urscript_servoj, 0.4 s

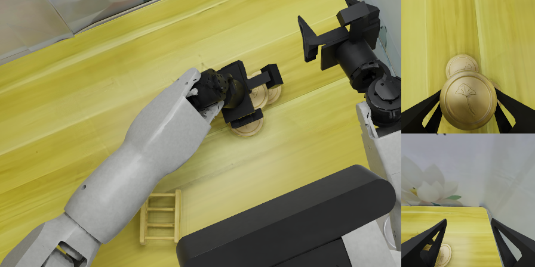R joints 28 -8 -10 136 -9 -39 3, 446 -291 256, 94 0 -34, 1 -100 2, 89. L joints 29 23 -67 -97 -7 47 50, 399 -143 37, -3 -49 -87, -100 8 0, 79. Camera 167 64 1249, 16 -7 -98, -38 -92 0
servoj([0.4893, -0.1319, -0.1749, 2.3780, -0.1654, -0.6804, 0.0542]) # right
rq_move(2) # right
servoj([0.5053, 0.4032, -1.1724, -1.6963, -0.1296, 0.8194, 0.8730]) # left
rq_move(31) # left

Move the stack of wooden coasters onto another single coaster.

servoj([0.5092, 0.3759, -1.1762, -1.6713, -0.1326, 0.8186, 0.8673]) # left
rq_move(61) # left
